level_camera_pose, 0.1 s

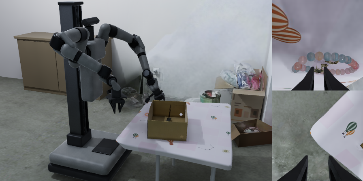R -108 660 1471, 1 100 0, 91 -1 42, 27. L 204 805 1913, 50 86 -4, 9 0 100, 12. Camera 830, 0 34 94, 100 0 0
R473665618501600500591499542027 L551701728550586496509500600012

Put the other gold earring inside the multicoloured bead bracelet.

R473665618501600500591499542029 L551701728550586496509500600027
